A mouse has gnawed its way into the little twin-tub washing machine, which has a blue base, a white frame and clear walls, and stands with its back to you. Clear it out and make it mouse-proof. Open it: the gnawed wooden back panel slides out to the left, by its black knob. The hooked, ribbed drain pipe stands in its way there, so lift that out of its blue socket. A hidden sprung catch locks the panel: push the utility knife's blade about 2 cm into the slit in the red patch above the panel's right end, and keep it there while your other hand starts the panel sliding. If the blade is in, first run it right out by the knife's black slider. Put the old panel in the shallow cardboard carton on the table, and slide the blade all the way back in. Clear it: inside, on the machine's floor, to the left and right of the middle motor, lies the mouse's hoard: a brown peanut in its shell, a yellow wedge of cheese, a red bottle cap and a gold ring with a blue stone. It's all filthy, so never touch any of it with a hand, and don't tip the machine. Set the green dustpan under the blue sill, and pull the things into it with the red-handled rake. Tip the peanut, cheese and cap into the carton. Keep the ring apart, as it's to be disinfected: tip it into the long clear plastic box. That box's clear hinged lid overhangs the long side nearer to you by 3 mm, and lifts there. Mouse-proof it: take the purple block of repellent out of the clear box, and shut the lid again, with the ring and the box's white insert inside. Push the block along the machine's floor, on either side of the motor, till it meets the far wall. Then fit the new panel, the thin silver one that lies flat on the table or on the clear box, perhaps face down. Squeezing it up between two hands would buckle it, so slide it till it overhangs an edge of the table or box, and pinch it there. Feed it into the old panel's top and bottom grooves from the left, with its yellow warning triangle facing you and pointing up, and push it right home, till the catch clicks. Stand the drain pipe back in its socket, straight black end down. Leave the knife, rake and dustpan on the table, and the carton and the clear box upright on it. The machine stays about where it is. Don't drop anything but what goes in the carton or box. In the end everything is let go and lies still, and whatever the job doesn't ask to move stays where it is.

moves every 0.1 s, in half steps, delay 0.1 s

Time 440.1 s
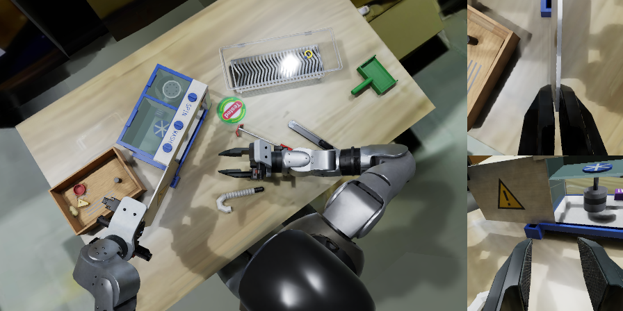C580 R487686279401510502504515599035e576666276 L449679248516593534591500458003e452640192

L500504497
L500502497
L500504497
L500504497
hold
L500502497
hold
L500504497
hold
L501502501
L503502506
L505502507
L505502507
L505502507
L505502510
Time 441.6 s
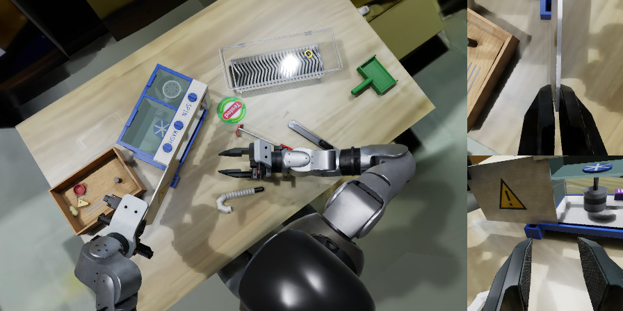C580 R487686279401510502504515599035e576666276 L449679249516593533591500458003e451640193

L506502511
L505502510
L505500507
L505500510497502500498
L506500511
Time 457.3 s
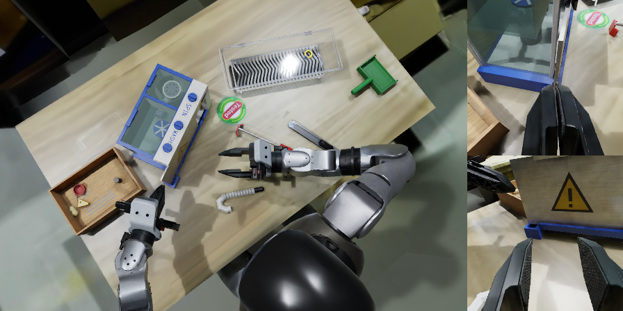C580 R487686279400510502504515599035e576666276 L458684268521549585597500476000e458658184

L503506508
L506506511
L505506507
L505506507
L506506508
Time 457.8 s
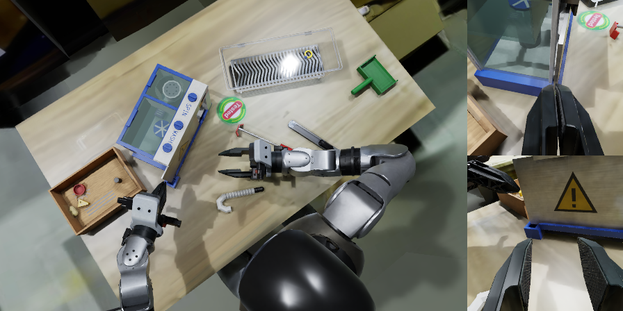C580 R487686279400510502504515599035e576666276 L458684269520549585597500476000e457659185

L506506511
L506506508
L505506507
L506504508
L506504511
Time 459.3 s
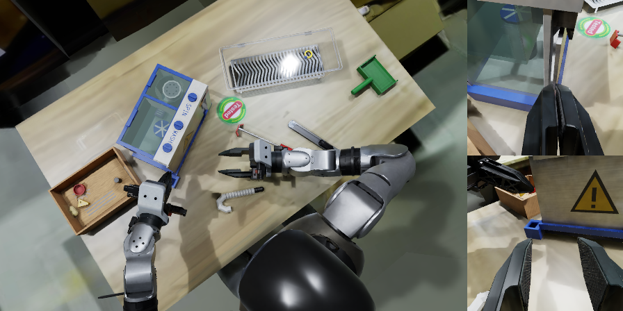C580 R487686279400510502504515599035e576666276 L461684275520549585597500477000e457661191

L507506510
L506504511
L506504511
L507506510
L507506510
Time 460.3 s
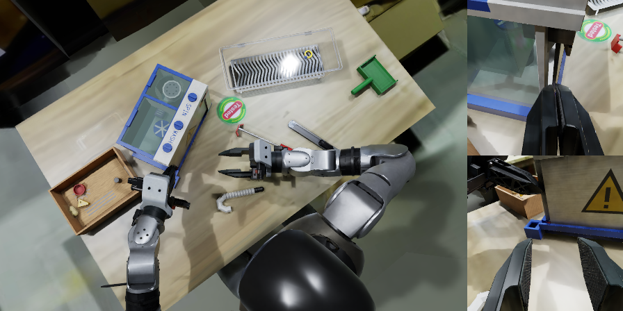C580 R487686279400510502504515599035e576666276 L463684278520550584597500477000e456662194

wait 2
R500500506 L506506473499506501530
R500500511504498501500 L512510443499512501530
R501500514 L515508446500514503521
R502500518504500501500 L531502472503526503500
R501500520504502501500 L542506490502536504500
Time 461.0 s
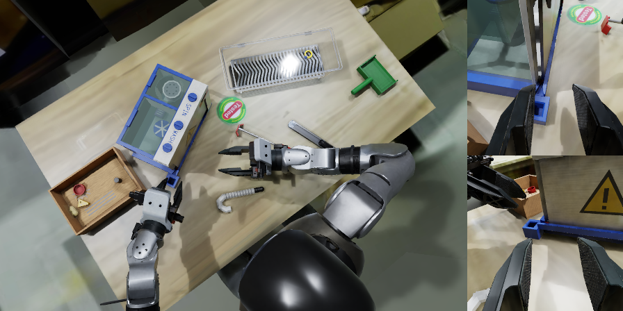C580 R487686280400509501502514599035e576666276 L464686271525551582596500471029e457660188

R501500523506502503500 L546518488497544503500
R501500523507500504500 L548524487494544503500
R502500524507500504500 L549524488494544503500
R502500524506500503500 L549526485494546503500
R501498523506500503500 L549526485496546502500
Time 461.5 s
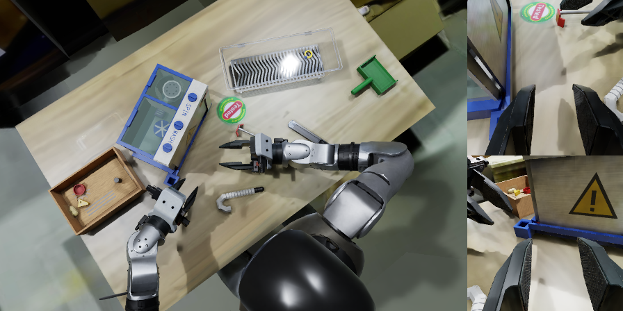C580 R488687283400508501502510600035e576666277 L474688269548552570582502443029e456660190

R500498524506502503500 L547526484496546502500
R501500525507502504500 L547524484494544503500
R502500524507502504500 L546524485494544503500
R502500524507500504500 L547524484494546503500e507520537
R501498523506500503500 L546524485494544503500e509520538
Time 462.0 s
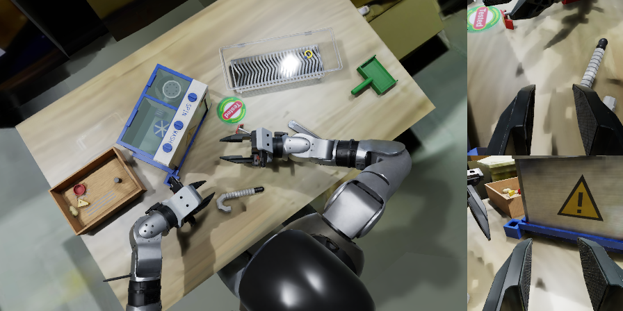C580 R488687287400506501501505600035e575666277 L485692266568554549558501418029e456662197

R501498517 L526518489497528503500
R501498517503502503500 L522516491497526503500
R501498517 L526514489497528503500
R501498517504502504500 L531514490497528503500
R501496514 L519512491496518502500
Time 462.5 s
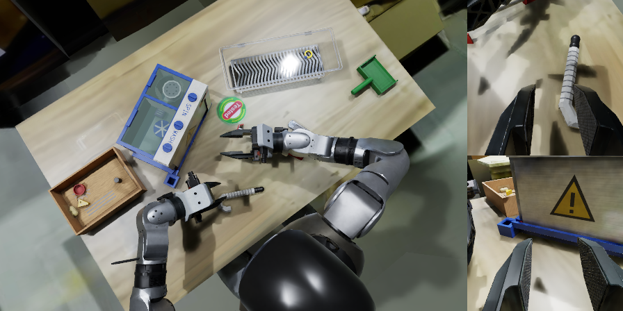C580 R488688290400505500500503600035e574667278 L491695264577556531537501407029e457665204

R499496513 L518510492497516500500
R500498511 L517508494499516501500
R499498513 L517506496499516501500
R500496511503500503500 L515506495499514501500
R499496513 L515506495497514500500
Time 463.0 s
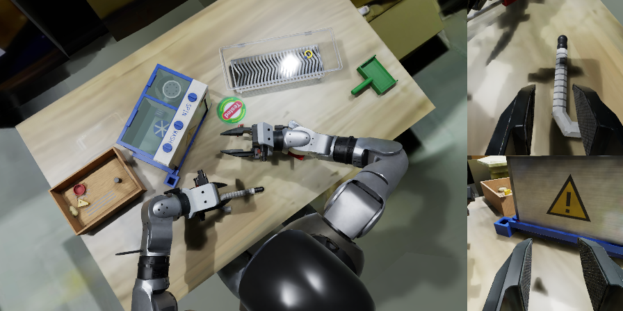C580 R488688291400505500500501600035e574667278 L495697263579557522526501403029e458665207

R500496511 L515506495499514501500
R500496511 L515506495499514501500
R500496511 L511506497499510501500
R499496510 L508504497
R499496510 L504502498
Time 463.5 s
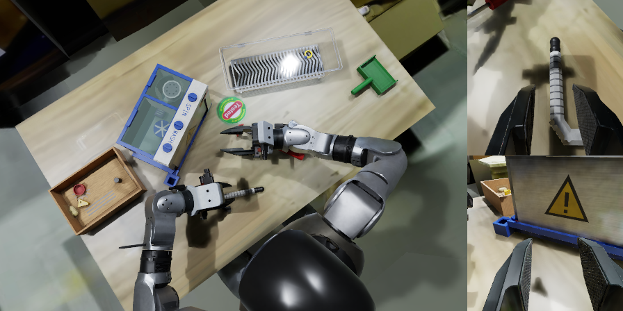C580 R489688292400504499499500600035e573667278 L497698263580557516518501402029e459666209

R500496508 L504502498
R500496508 L504502498
R499496507 L504502498
R499496507 L507500498
R499496507 L507500498
R499496507 L504500498
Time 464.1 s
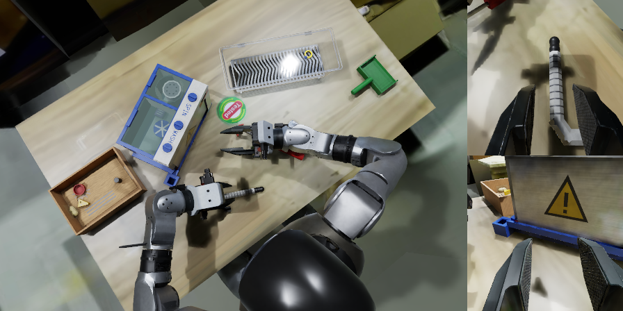C580 R488688292400504499499500600035e573667278 L497698263580558515518501402029e459666209

R499496507
R499496507
R500496506 L504500498
R500498506
hold
hold
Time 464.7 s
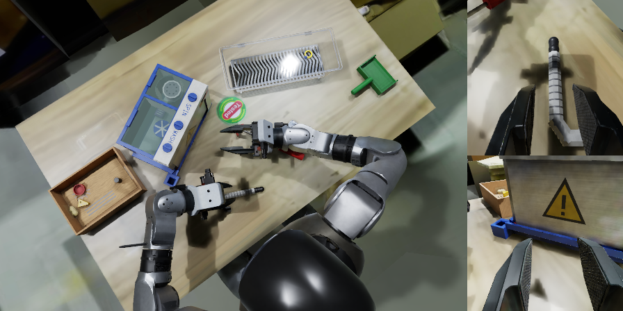C580 R488688293400503500500500600035e573667278 L497698262580558514517501402029e459666210

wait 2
L511512502
L519524503
L520530502
L514528499
L513522501
L510518501
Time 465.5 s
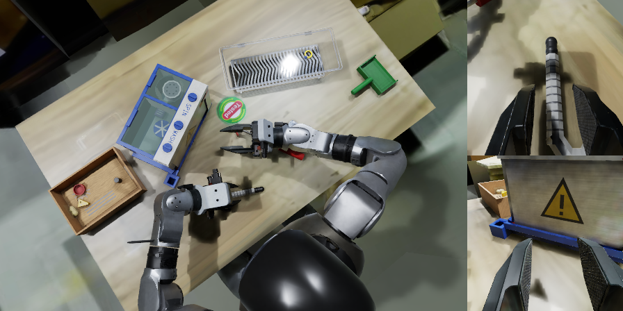C580 R488688293400503500500500600035e573667278 L501702263581558513516500401029e460668211

L507514501
L507512501
L508512500499500499500
L508512500
L507514501
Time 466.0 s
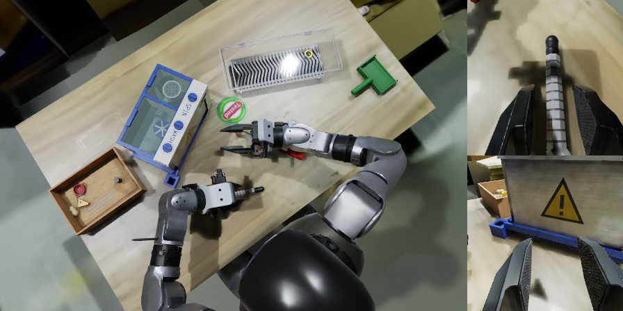C580 R488688293400503500500500600035e573667278 L503704263581558513516500401029e462669211

L506510500
L503506500
L501504499
hold
hold
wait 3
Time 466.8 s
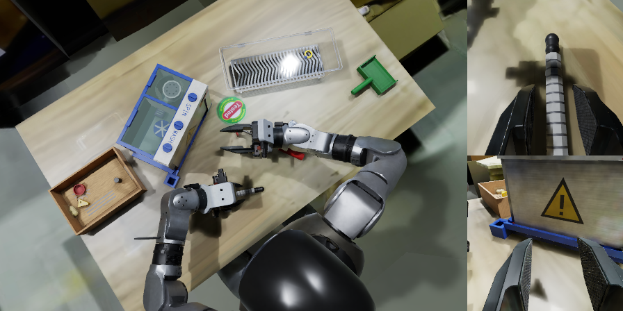C580 R488688293400503500500500600035e573667278 L503706263581558513516499401029e462670212

hold
L500500500500502500470
L500500500500502500470
L500500500500500500485
L500500500500500500488
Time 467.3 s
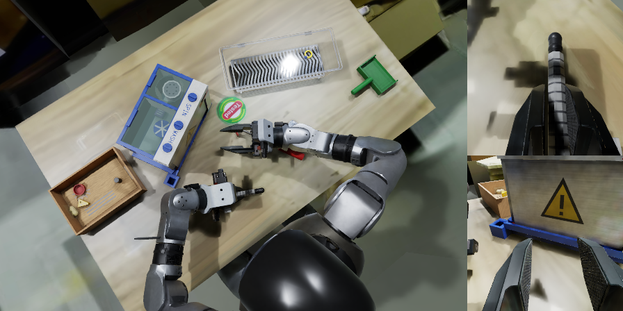C580 R488688293400503500500500600035e573667278 L503706263581557513516499401013e462670212

L500500500500500500488
L501500499500500500488
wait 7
L493464502503504506490
L489430500506508511490
L482436502512514519490
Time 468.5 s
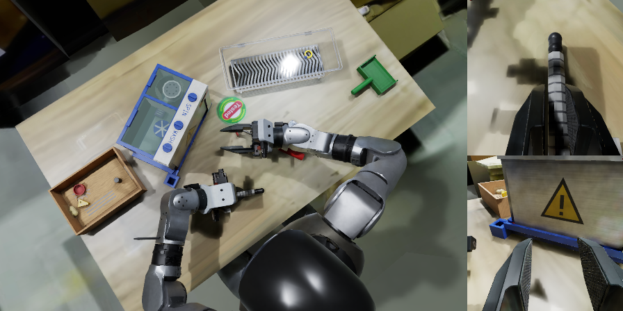C580 R488688293400503500500500600035e573667278 L502703263579560512515501401013e461669212

L480460504517520523490
L473484505520522529490
L466492504521524533490
L468496503518524533490
L468496503518524533490
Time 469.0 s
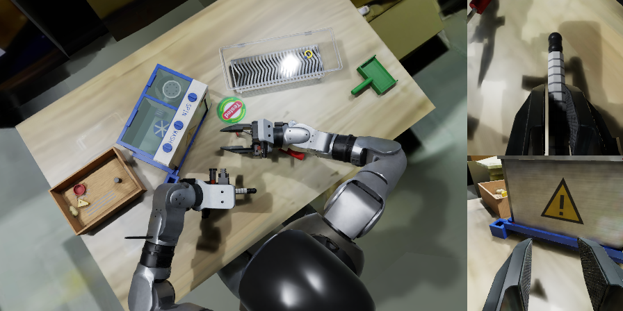C580 R488688293400503500500500600035e573667278 L497696264567573510498515401013e457661213

L466494504520524535490
L466492504520524535490e486460506
L466492507520524535490e486458506
L468492506521522533490
L470492505520522532490
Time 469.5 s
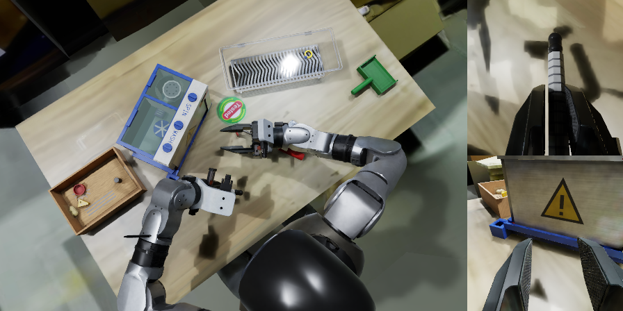C580 R488688293400503500500500600035e573667278 L490695264548587510475525406013e455654215

L466488507521522533490
L465486511523522534490
L464486510523522534490
L465484511523522534490
L465484511523522534490
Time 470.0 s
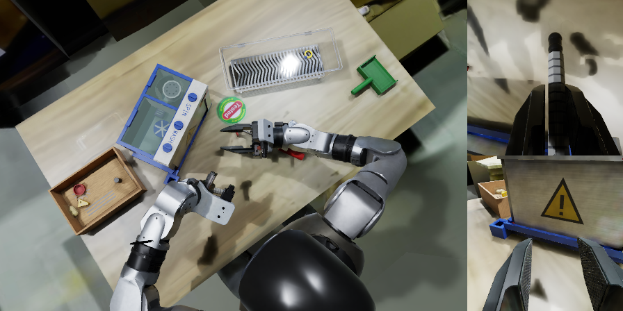C580 R488688293400503500500500600035e573667278 L484693265528594517453529417013e453649214

L464484513523522534490
L462482511523522534490
L461480513523522534490e494472492
L460480514523522534490e495472490
L458480516520522535490
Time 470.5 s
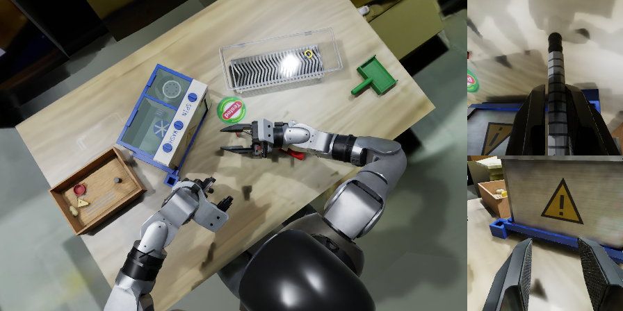C580 R488688293400503500500500600035e573667278 L476690267508595530432527432013e452645212

L457482515520522535490
L453478516518524536490
L453478516518524536490
L467482513514516524490
L468484511512512522490
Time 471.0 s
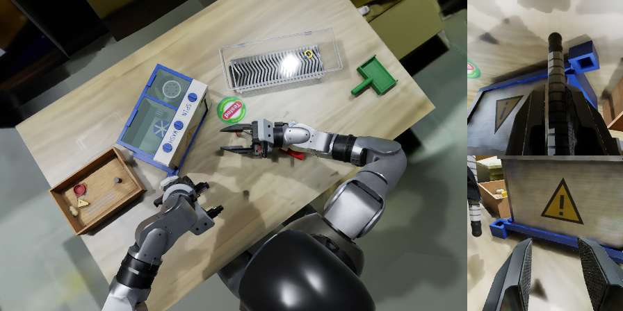C580 R488688293400503500500500600035e573667278 L468687269492590542416516449013e451641210

L469484513511512521490
L468482511512512522490
L475486510509510517490
L478486509509508514490
L479486511508508512490
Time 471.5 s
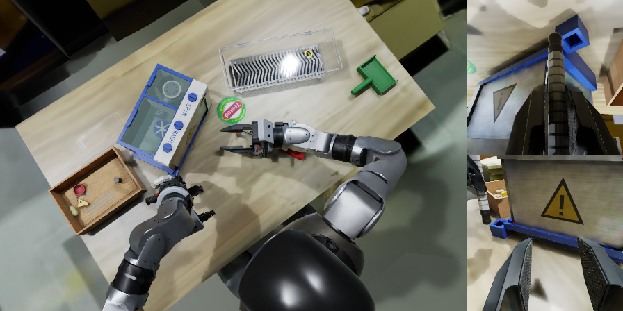C580 R488688293400503500500500600035e573667278 L464685270485586548410508458013e451640208

L478486509508508512490
L478486509508508512490
L478486509508506512490
L479486511508506512490
L483486509507504510490
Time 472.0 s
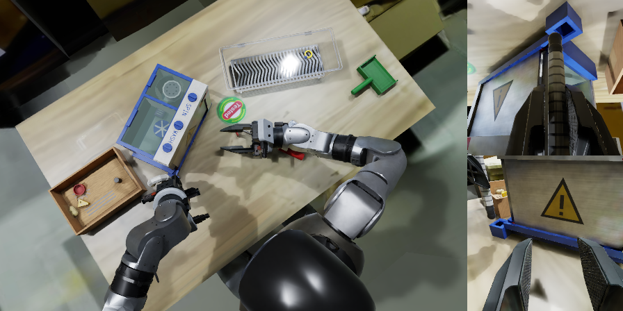C580 R488688293400503500500500600035e573667278 L461684270483584552406502465013e451639207

L485486508507500507490
L489488506504498504490
L490490507
L492490506
L492490506
L492490506
L492490506
L492490506
L492490506
L490490507
L490490507
L495492506
